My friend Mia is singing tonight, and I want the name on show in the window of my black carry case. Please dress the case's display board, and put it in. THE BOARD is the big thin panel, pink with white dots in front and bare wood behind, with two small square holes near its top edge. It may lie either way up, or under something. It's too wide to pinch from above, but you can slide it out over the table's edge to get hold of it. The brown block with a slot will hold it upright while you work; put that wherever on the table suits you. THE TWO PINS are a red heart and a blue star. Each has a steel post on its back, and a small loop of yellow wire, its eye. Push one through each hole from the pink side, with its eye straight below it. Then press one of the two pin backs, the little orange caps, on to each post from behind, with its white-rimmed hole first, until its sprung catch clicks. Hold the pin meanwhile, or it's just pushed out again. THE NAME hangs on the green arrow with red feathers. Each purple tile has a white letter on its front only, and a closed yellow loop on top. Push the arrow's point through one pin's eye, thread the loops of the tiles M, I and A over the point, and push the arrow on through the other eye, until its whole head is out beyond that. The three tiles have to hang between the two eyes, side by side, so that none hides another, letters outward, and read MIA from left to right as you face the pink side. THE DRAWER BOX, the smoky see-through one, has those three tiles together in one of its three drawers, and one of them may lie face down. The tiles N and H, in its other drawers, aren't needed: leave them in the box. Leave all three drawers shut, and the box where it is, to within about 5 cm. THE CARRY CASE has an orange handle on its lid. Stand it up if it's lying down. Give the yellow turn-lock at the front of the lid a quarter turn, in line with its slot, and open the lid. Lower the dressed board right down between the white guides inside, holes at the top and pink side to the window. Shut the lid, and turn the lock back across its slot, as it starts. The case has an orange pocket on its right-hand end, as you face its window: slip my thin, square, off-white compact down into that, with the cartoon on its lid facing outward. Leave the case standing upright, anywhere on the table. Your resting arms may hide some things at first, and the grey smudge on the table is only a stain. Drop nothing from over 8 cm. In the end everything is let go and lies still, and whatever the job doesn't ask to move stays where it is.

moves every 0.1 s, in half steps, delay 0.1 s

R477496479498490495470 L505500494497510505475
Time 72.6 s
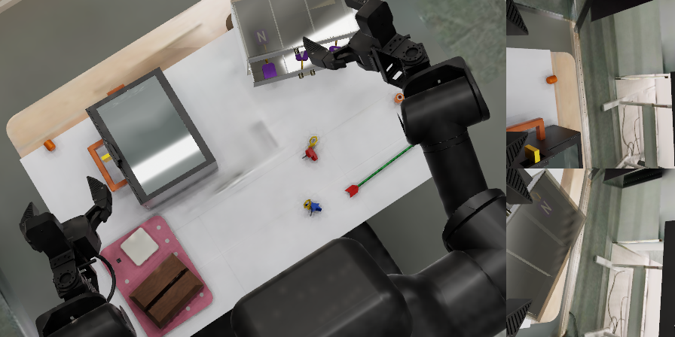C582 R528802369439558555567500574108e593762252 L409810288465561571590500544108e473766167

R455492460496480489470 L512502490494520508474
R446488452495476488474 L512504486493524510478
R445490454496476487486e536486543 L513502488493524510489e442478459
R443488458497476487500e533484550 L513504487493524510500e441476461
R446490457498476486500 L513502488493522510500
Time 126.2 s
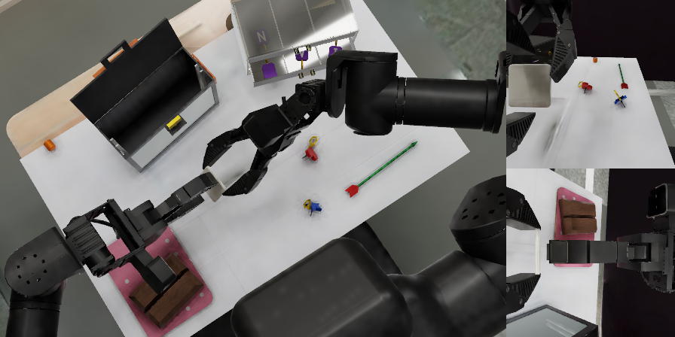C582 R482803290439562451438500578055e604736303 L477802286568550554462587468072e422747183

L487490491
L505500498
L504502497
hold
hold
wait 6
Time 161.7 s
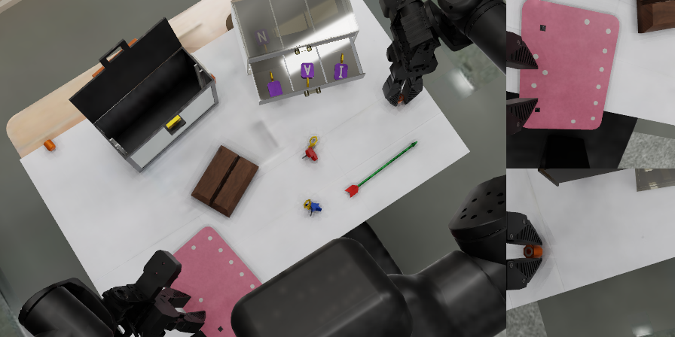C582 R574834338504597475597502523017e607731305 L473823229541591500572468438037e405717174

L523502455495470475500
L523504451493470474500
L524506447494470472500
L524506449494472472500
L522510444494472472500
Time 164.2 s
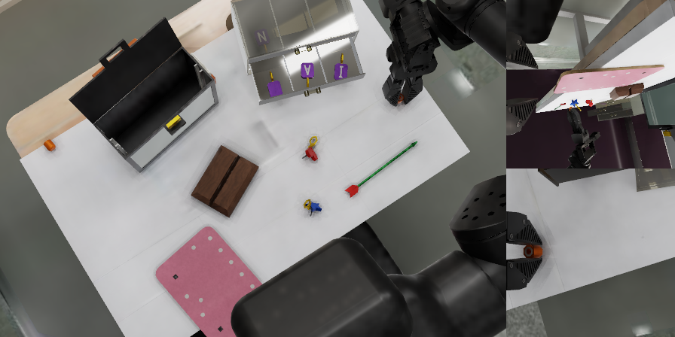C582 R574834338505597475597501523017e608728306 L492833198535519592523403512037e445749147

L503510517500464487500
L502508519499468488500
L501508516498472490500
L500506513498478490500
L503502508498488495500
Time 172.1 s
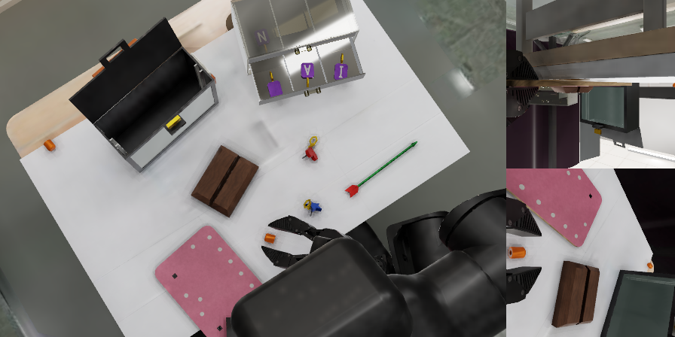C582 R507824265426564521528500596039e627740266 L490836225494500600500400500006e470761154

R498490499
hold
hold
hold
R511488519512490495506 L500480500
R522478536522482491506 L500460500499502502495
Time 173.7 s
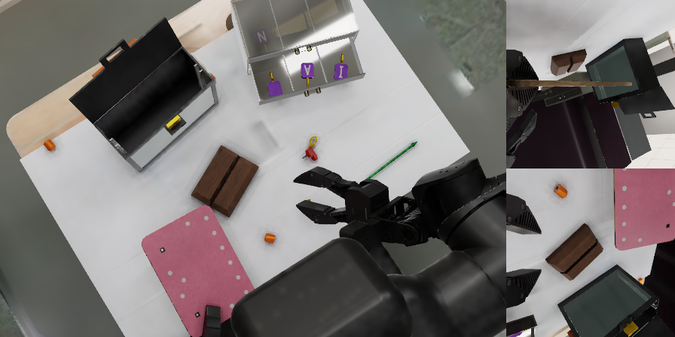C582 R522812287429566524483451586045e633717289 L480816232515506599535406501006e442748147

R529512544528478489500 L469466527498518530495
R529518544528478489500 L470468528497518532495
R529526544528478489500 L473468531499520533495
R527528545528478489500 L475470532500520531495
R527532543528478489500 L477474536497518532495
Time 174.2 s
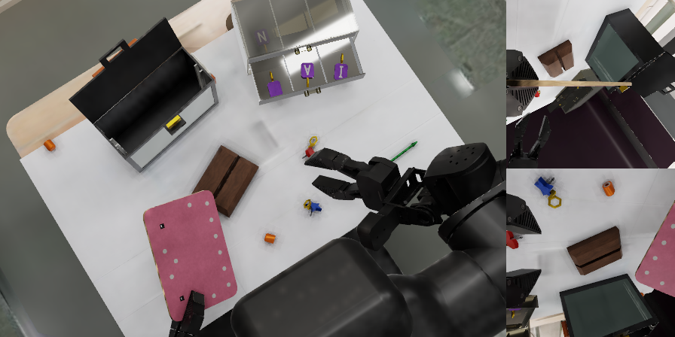C582 R528816298430566526462434565045e633712292 L473808239529516594561421495006e427737150

R527534543528478489500 L484476537497518532495
R527538543527478487500 L488474541500518531495
R526536542526478489500 L489476544500518531495
R526534542528478489500 L492476547500518531495
R527536543528478489500 L495478549499518533495
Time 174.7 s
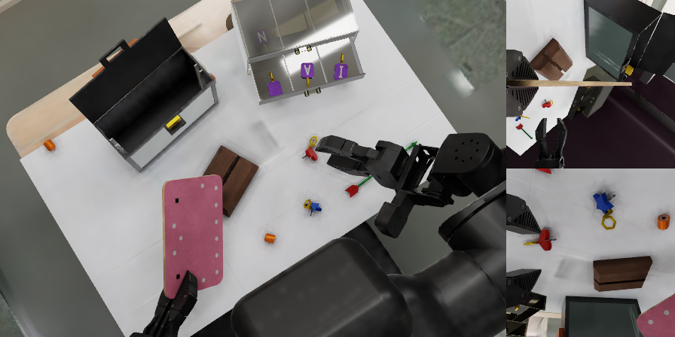C582 R535824309431566529444426537045e632713293 L471804248538529588579441485006e418727153

R515522523514486494500 L500478554499518533495
R506508510 L503478555500518531495
L507478557500520531495
L507480557500520531495
L506478559500518531495
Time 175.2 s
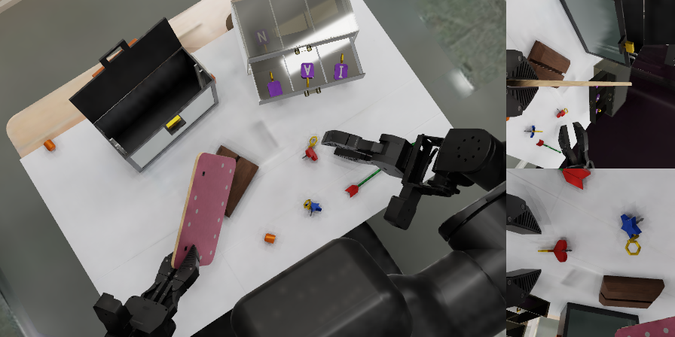C582 R538827313431566529439425526045e632714293 L473803259543544579589465471006e412720156

L509478558500518531495
L511476557502520532495
L511476557503518530495
L507480539502510519495
L508486533502510514495
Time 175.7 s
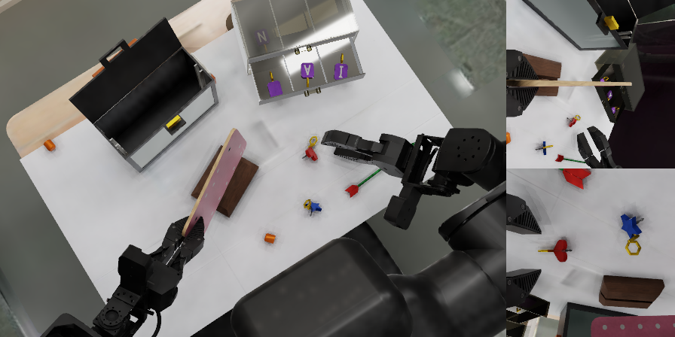C582 R538827313431566529439425526045e632714293 L475800271540558571590489458006e410720162

L507498530500512518495
L508492533501510516495
L503498521503504508495
L501504512
L498514504499500502495
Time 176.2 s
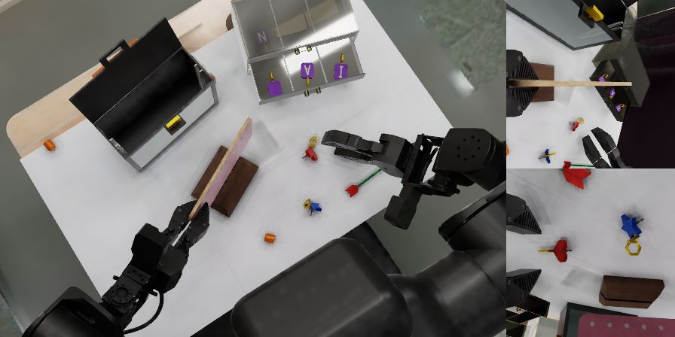C582 R538827313431566529439425526045e632714293 L477800277539562568587499452006e409723168

L502516501
L501514503
L499514502
L500510500502502501495
L502504501
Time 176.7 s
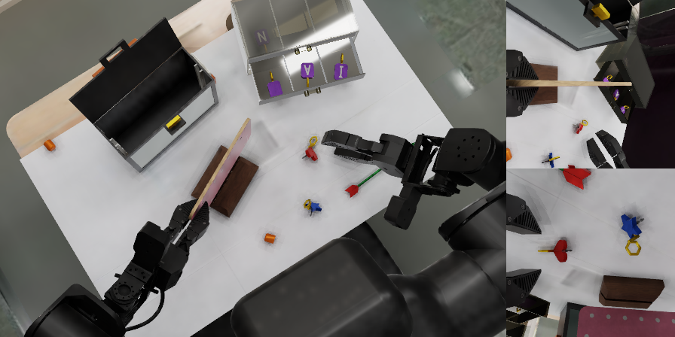C582 R538827313431566529439425526045e632714293 L476804278538563568587500451006e410725169

hold
hold
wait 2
L500506500
L500512500
L501516498
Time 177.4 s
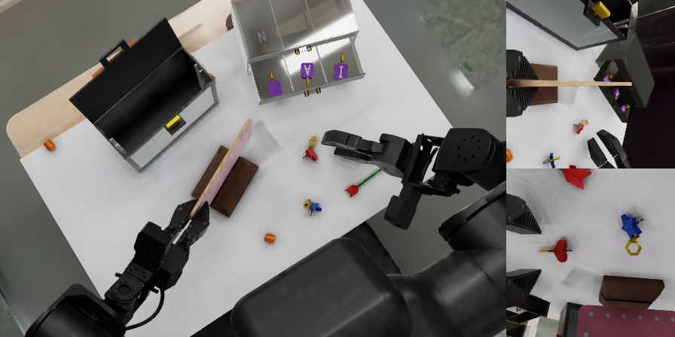C582 R538827313431566529439425526045e632714293 L476805278538563568587500451006e410726169

L501516498
L501512498
L501508498
L500504500
L500504500
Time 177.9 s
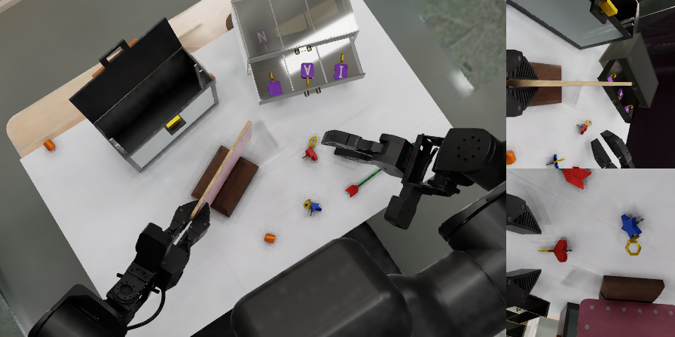C582 R538827313431566529439425526045e632714293 L477808278538563568587500451006e410727169

L500506500
L503506499
L503506499
L501506498
L500510500
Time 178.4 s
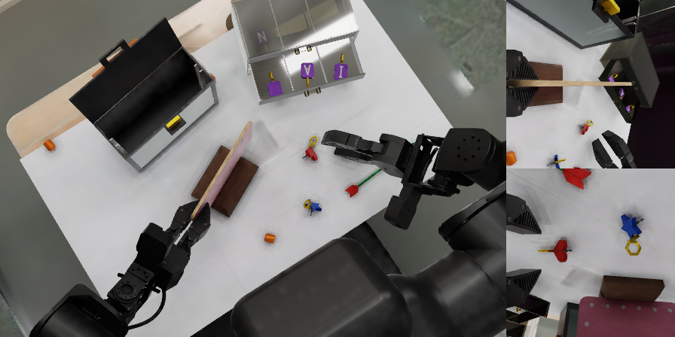C582 R538827313431566529439425526045e632714293 L477809278538563568587500451006e411728170

L500514500
L500512500
L501512498
L500512500
L498512499
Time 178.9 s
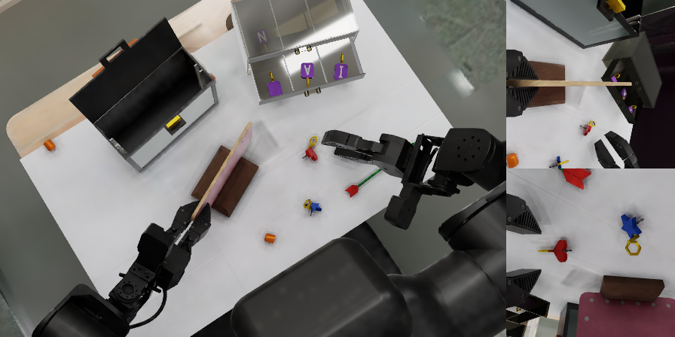C582 R538827313431566529439425526045e632714293 L477812278538563568587500451006e411729170

L500506500
hold
hold
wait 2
R494506504500500500464 L501502498
R488512505500500500464 L501504498
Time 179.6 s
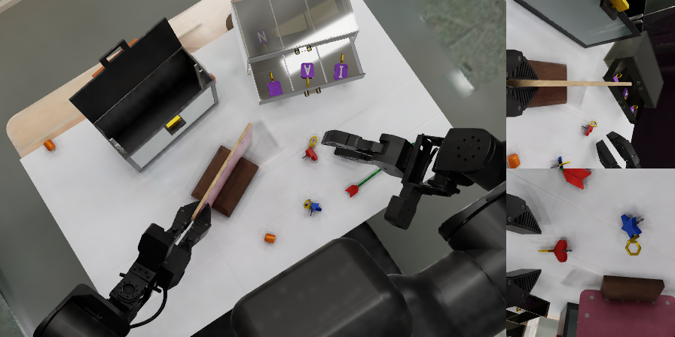C582 R538828313431566529439425526041e631714292 L477813278538563568587500451006e412730171

R483512507502500501472 L500504500500500500525
R481510506501498503489 L500502500500500500525
R483510507 L498502499498500499521
R483512512 L498502499498500499509
R482510509
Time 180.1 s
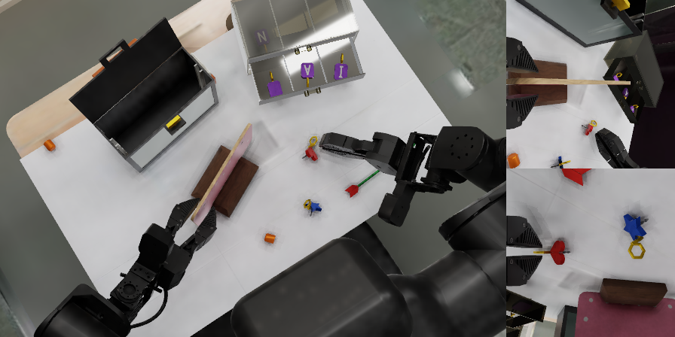C582 R535831314430566528439425525010e630718292 L477813278539563568587500451028e412730171

R484508505
R487506504
R487508504
R486508506
R486508506
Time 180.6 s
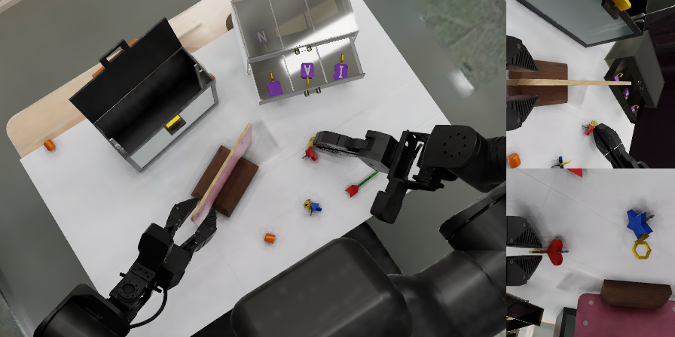C582 R532834316430566528439425525010e629722291 L477813278539563568587499451030e411729170

R489504504500500500490 L488482478
R495500502500500500490 L476462459
R496498500500500500495 L478462460
R496498498 L484460461
L483458458
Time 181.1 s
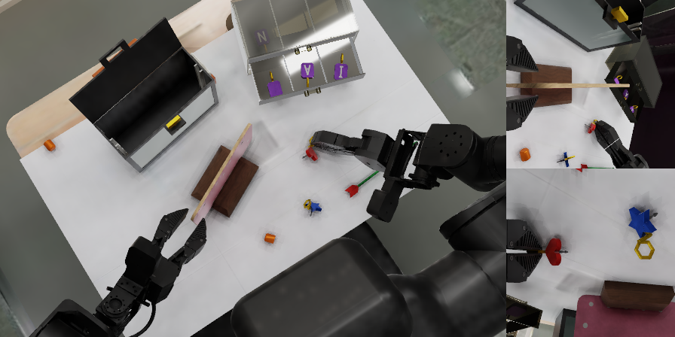C582 R531834316431566528438425524003e628724291 L472807271538563567587500451030e410722165

L481462459
L494478477
L502494492
L504498500
hold
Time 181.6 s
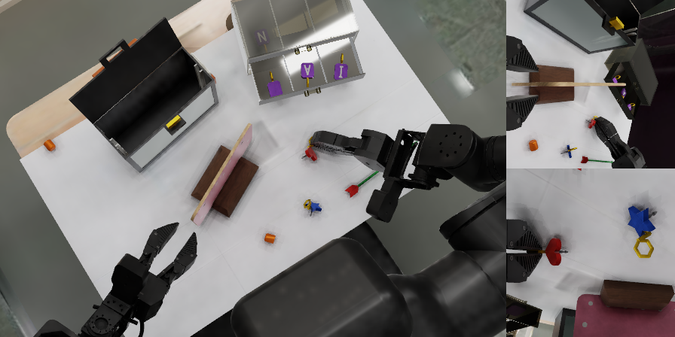C582 R530834316431566528438425524003e628723291 L469802265538563567587500451030e409714159

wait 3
R499484502
R500470500
R503468504
R502484501
R502488501
R503486499
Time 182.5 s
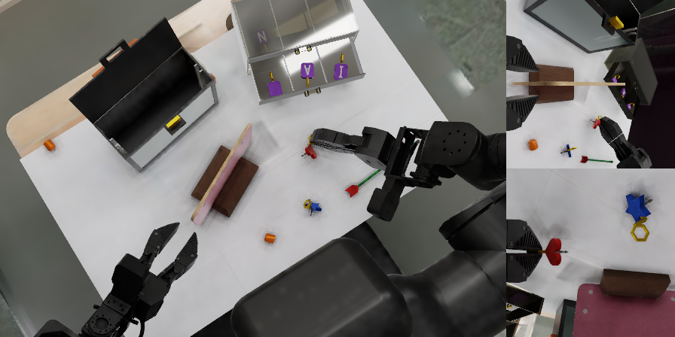C582 R530829316430566528439425524003e629719292 L469802265539563567587500451030e409714159

R504484502
R504486502
R504486502
R504486502
R502490501
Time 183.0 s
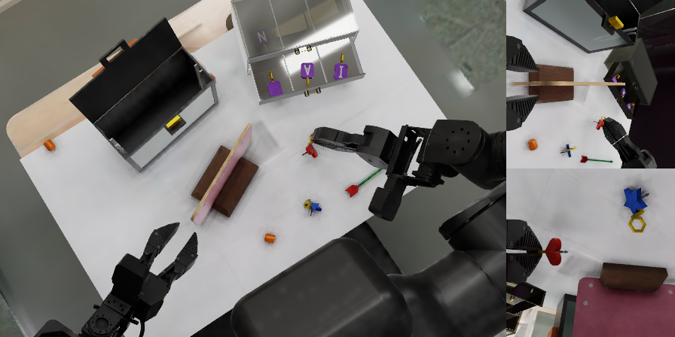C582 R530825316430566528439425524003e630716293 L469802265539563567587499451030e409714159

R502496501
hold
R504500502
R504500502
hold
hold
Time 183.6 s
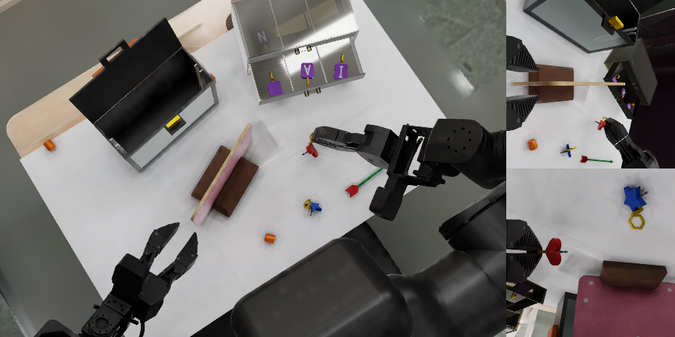C582 R530824316430566528438425524003e630715293 L469802265539563567587499451030e409714159

R496498496491510504497 L471508508494488499516
R488494492482518509497 L443516516487476498516
R486492488485514508497 L443516516490480502513
R486492488487516509497 L440516517489480504505
R484492487481520511497 L432520519486474502500
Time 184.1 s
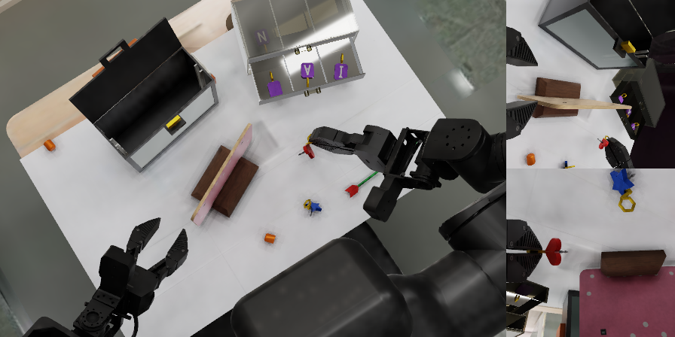C582 R529823315431566529445425538003e631716293 L461804267531567567593495463045e408714159

R484492487484516510497 L443514520490480502500
R485490490485516508497 L444514523490480502500
R484492487481520511497 L433520526487474500500
R484492487485514508497 L445514524490480502500
R486492488485516508497 L446514527490480502500
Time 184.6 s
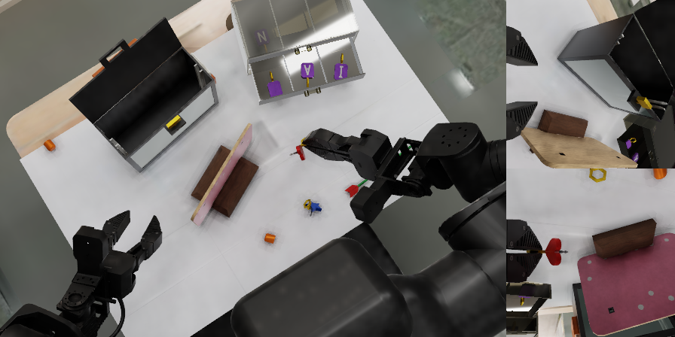C582 R526821313430565530459429557003e631717292 L447809273518575564598490483045e408716162

R483490489481520511497 L439518532487474500500
R484492487485516508497 L444512530490480502500
R485492490485516508497 L448512532490480502500
R483490489481520511497 L441520537486474502500
R485492490487514509497 L451514536488480501500
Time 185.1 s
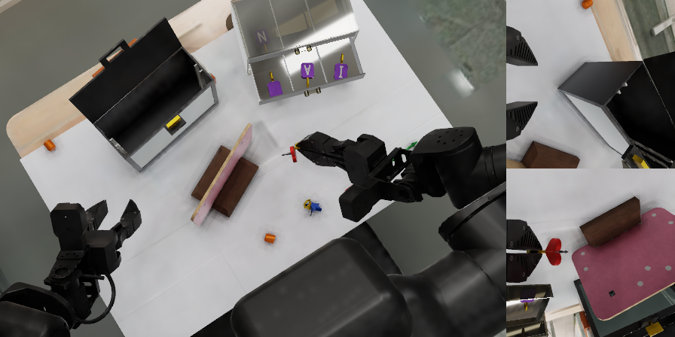C582 R522820310431565532474437573003e631719290 L435813279507582557599489504045e407720169

R486492488487516509497 L450512537490480502500
R484492487481520511497 L442518540487474500500
R484492487484516510497 L451512536489480499500
R485490490484516510497 L445512537490480502500
R484490487481520511497 L440518539486474502500
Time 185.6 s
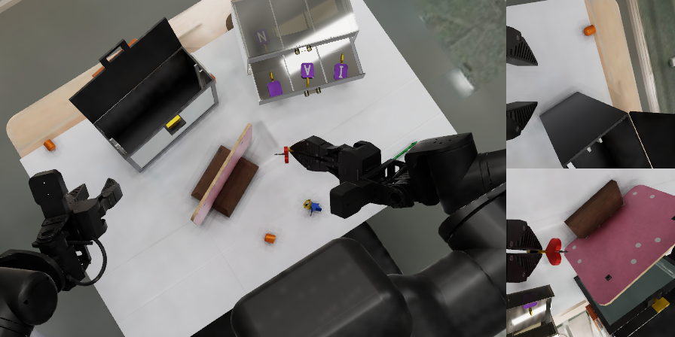C582 R519818308431564534491446584003e631722288 L424817288498587549596489524045e408726180

R485490490485516508497 L452514536488480501500
R485492490485516508497 L448512536490480502500
R482490491481520511497 L441518537487474500500
R485492490484516510497 L452514534488478501500
R485490490486516511497 L447512534488478501500
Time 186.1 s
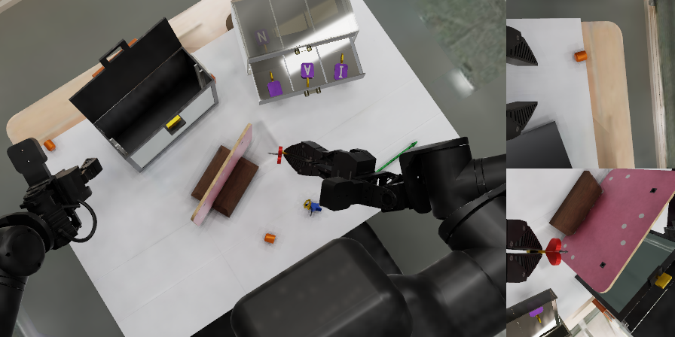C582 R516816305432564535509460591003e630725286 L413822298490592537589492544045e411731194

R486490488484518510497 L444518535487476500500
R484490487485516508497 L449512535488478501500
R483490489482518509497e500520473 L456510525490482502500
R483490489478522512497 L461510520491484500500
R487492491487516509497 L473506513494490499500
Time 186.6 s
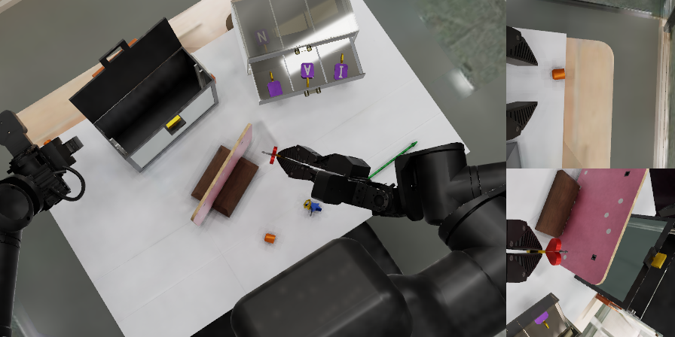C582 R513814303432564536526476593003e630729282 L403826306485595526580496559045e415732209

R488492494489512508497 L475504510495490502500
R488492492487514507497 L478506509495490502500
R489492495487514507497 L481506511496492500500
R490494493490510506497 L480504508496494500500
R492496498494508504497 L484502505497496501500
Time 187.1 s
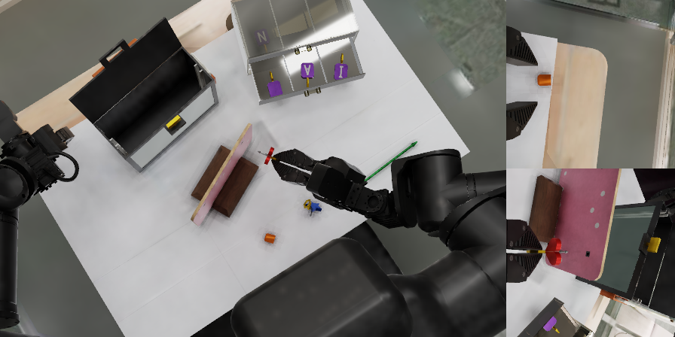C582 R511813301433565537539488591003e630732277 L398828309484597521575499566045e418732217

R491494495491510504497 L490500502
R489492495487514507497 L493500496
R487492491487516509497 L495500497
R488494494489512508497 L496500498
R493496496494506504497 L496500498
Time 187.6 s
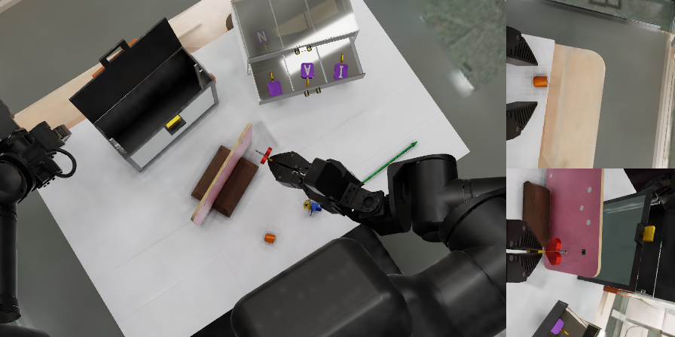C582 R508812299434565538548498588003e629734274 L397828310484597520575499566045e419731219

L495500497
L495500497
L496500498
L496500498
L495500497
L495500497
L496500498
L496500498
L494500499
L495500497
L495498497
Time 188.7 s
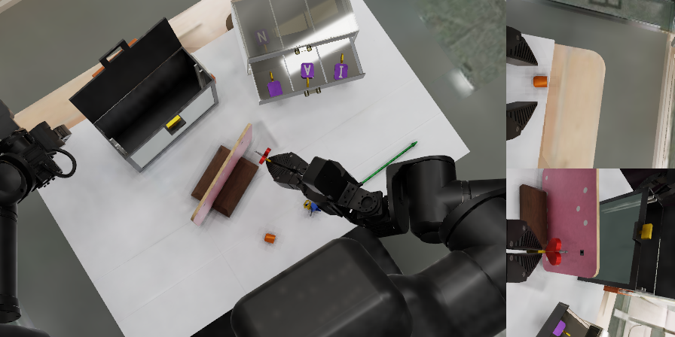C582 R508811299434565538550501587003e629735273 L397828310484597520575499566045e419731219

L496498498
L496500498
L496500498
L495500497
L495500497
L495500497
L496500498
L496500498
L496498498
L496498498
L496500498
L496500498
L496500500
R490498506 L495516497499498502485
R479496514 L495534497499496502485
R473494518502498501497 L498540495497496501488
R474494520 L496536494497498501495
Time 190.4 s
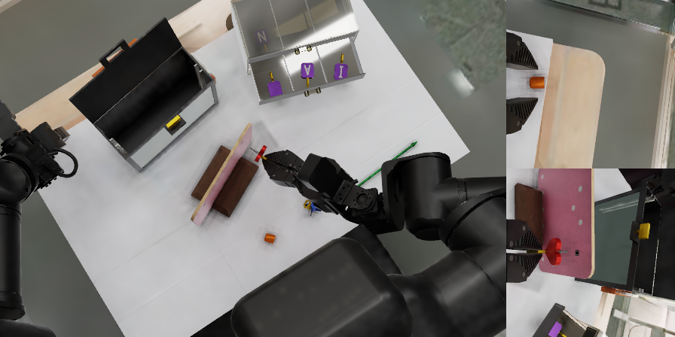C582 R505811301434565537550501587003e628737274 L397832310483597520574500568034e420732221

R487498513 L495522497
R496500504 L495516497
L496508498500500500469
R501504498 L496502498500500500469
R503504499 L496500498499500502479
